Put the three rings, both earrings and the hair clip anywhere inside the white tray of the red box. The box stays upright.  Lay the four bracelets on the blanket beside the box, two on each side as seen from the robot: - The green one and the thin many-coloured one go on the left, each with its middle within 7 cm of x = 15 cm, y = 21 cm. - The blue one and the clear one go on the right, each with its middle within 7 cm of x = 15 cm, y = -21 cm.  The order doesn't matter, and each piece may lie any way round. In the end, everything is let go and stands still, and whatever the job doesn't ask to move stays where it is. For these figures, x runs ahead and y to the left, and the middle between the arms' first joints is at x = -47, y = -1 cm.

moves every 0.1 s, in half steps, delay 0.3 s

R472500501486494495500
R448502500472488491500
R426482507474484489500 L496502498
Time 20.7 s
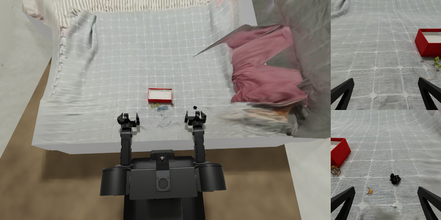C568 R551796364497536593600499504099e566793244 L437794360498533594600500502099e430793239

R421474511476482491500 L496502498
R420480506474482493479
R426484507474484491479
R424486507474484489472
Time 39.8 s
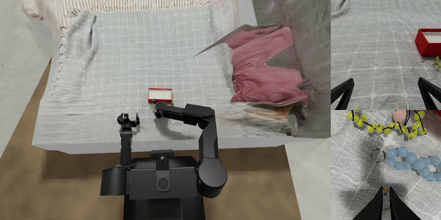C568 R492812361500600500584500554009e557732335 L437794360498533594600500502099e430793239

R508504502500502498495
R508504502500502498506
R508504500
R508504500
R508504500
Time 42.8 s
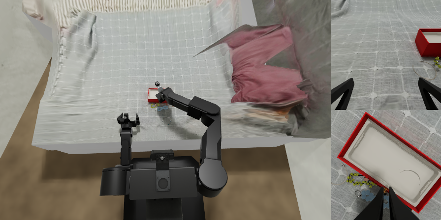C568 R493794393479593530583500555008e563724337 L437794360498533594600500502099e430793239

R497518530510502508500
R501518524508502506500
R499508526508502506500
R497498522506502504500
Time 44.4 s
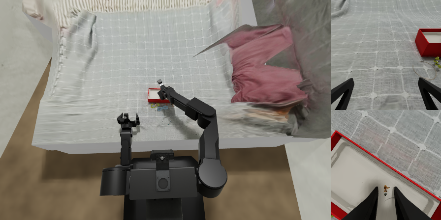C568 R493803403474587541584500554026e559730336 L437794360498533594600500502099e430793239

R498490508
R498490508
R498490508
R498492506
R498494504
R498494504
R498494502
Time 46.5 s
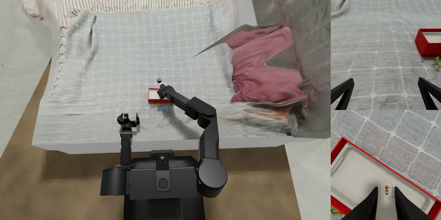C568 R492798403474588540583500555026e560728336 L437794360498533594600500502099e430793239

R550500466495482488500
R546500466494480490511
R556500458493474486511
R553498472497484488506
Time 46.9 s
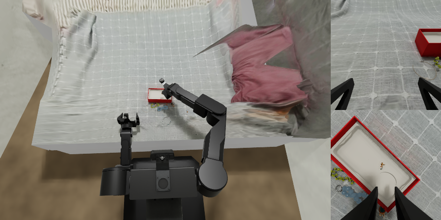C568 R502791397475592531573497569026e571720336 L437794360498533594600500502099e430793239

R563502473495486488509
R558506456491474486509
R549504468495482488505
R561506475497486486506
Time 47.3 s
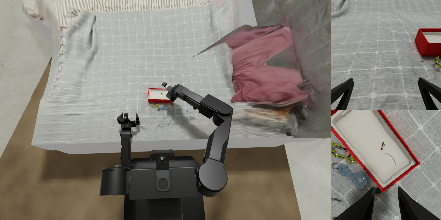C568 R510791391477594524562495578038e578717334 L437794360498533594600500502099e430793239

R560510461493476484506
R550508466493482488500
R557510470495484488500
R562514461493476486500
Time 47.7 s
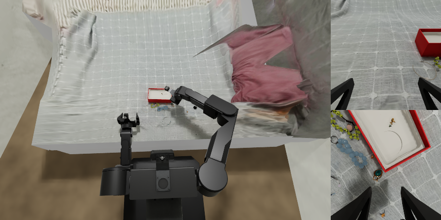C568 R517793384482597516548495587047e583715332 L437794360498533594600500502099e430793239

R553512470495486488500
R553514474494488490500
R543514470492482490500
R549518470493484488500
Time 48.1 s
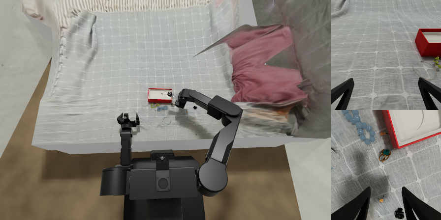C568 R526795378488599509535496594049e587713331 L437794360498533594600500502099e430793239

R541510482496492490500
R533512485498494492500
R527514487496490494500
R527516485494490494500
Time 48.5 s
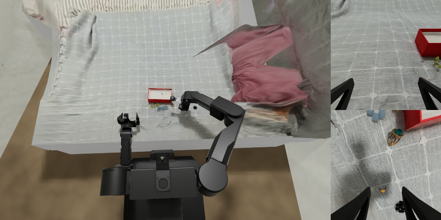C568 R532798373493600504524498597049e589712330 L437794360498533594600500502099e430793239

R526516491498496494500
R526516495498498494500
R525516489496496494500
R526518491496496494500
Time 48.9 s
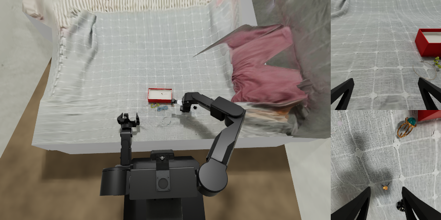C568 R534800371496600502517499599049e589712330 L437794360498533594600500502099e430793239

R524518491496496494500
R522516495
R516512495
R514510495
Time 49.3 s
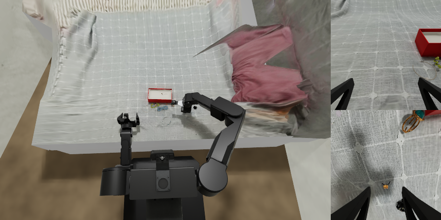C568 R536802370498600501513499599049e589712330 L437794360498533594600500502099e430793239

R514510493
R514510493
R514510493
R512510493
R514510493
R508508494
R506506496
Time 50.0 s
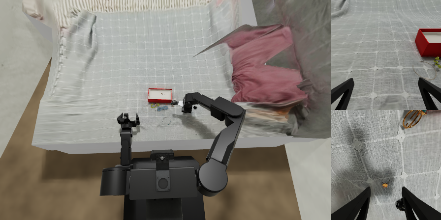C568 R537802370499600501513499599049e589712330 L437794360498533594600500502099e430793239

R506506496
R506506496
R506506496
R506504496
R506502498
R504500500
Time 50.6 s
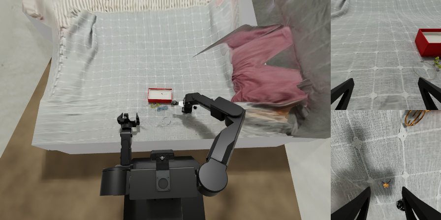C568 R538803369500600500512500599049e589712330 L437794360498533594600500502099e430793239

R504500500
R504500500
R504500500
R504500500
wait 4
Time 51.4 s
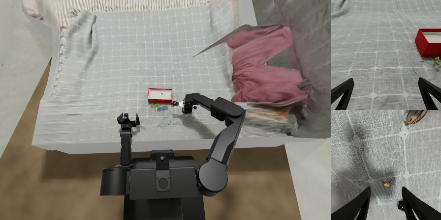C568 R538803369500600500513500599049e589713330 L437794360498533594600500502099e430793239

R500512500500500500495
R500522500500500500495
R500528500500500500495
R496518500500500500495
R492512502
R488512501
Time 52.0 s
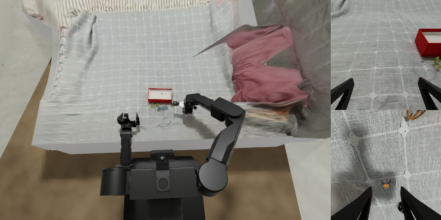C568 R540806369500600500514500599045e589714329 L437794360498533594600500502099e430793239

R488516499
R486518499
R486516501
R484512501
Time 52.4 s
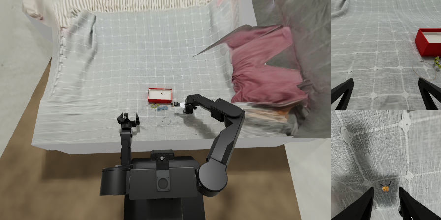C568 R541809369500600500515500599040e589715329 L437794360498533594600500502099e430793239

R484506499
R484500499
R484500499
R484500499
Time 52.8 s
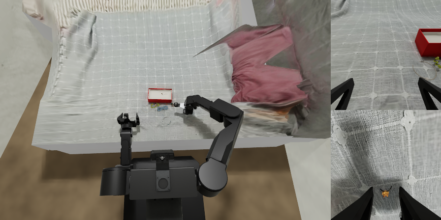C568 R541811369500600500515500599040e588717330 L437794360498533594600500502099e430793239

R486500499
R486500499
R486500499
R484500499
R484500499
R486500499
R488500499
R490500500
R490500500
R490500500
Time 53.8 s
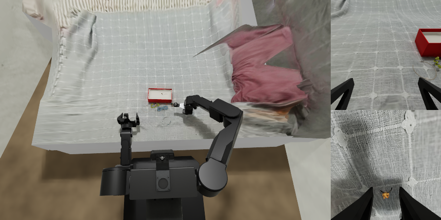C568 R540811369500600500515500599040e587717330 L437794360498533594600500502099e430793239

R490500500
R490500500
R490500500
R494500500
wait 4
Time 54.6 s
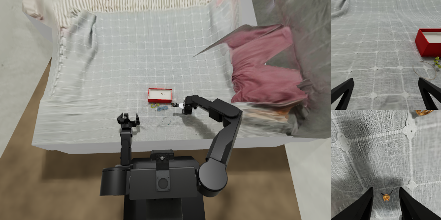C568 R539811369500600500514500599040e587717330 L437794360498533594600500502099e430793239

R500502500
R500502500500498500495
R500502500500500500495
R502502500500500500492
R502500500500500500492
R502500500500500500492
R502500500500502500492
R502500500500502498492
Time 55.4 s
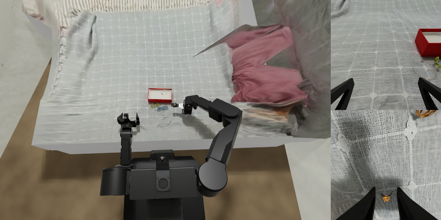C568 R539812369500600500513500599030e587717330 L437794360498533594600500502099e430793239

R502500498498500500492
R500500498498500500492
R502500500500500500492
R500500500500500500495
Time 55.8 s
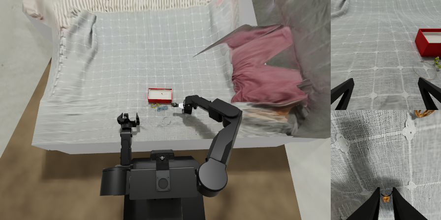C568 R539812369500600501513499599019e587717330 L437794360498533594600500502099e430793239

R502500498500502500495
R500500498500502500506
R500500498
hold
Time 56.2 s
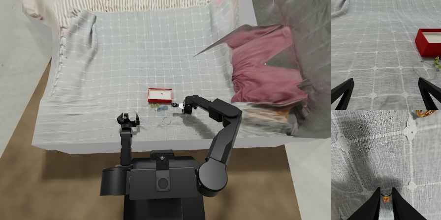C568 R539812369500600501513500599018e587717330 L437794360498533594600500502099e430793239

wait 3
R500476498498500500508
R502452498
R475428517504504508500
R458412540509512514500
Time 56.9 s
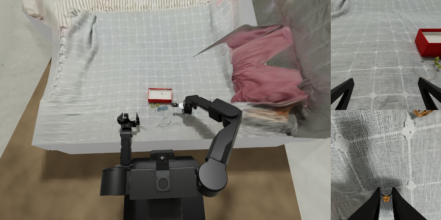C568 R539811369501600500513499599018e587717330 L437794360498533594600500502099e430793239

R446424550509514516500
R436440547507510514500
R432452547507510512500
R430454553507512514500
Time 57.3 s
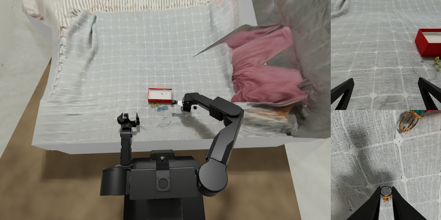C568 R535802371497600501519500598018e587713331 L437794360498533594600500502099e430793239

R437454557507514514500
R441456561509514512500
R435460559507514512500
R431462557507514514500
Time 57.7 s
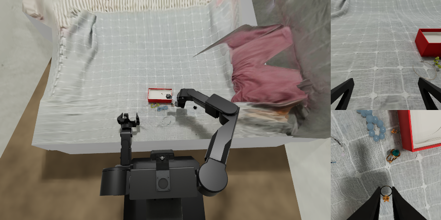C568 R522796377489599503525500597018e581712333 L437794360498533594600500502099e430793239

R433466559507514514500
R435476557507514514500
R435486557507514512500
R440492549505514512500
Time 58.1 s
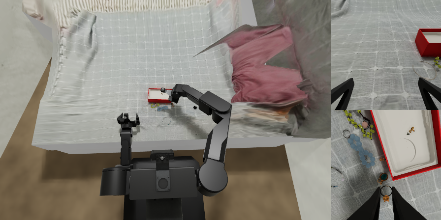C568 R510793386482598507533499594018e572713336 L437794360498533594600500502099e430793239

R461498532502510510500
R479514523500510508500
R485522523502510508500
R481524517502510508500
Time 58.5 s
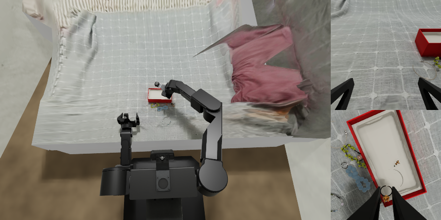C568 R498791394475596513539498592018e561714339 L437794360498533594600500502099e430793239

R479518513502506506500
R485512513502506506500
R491504514502506504500
R496506510
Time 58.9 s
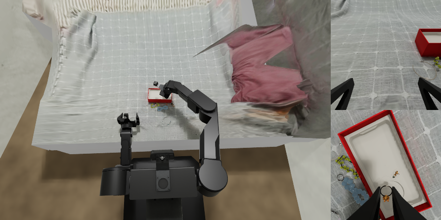C568 R494796397472595515544499590018e557718339 L437794360498533594600500502099e430793239

R498508508
R498510506
R500508504
R500506504
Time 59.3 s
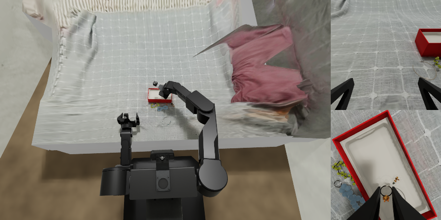C568 R493798398470594516546500589018e554719339 L437794360498533594600500502099e430793239

R498504506
R498502504500500500514
R498500504500500500511
R500498504500500500506
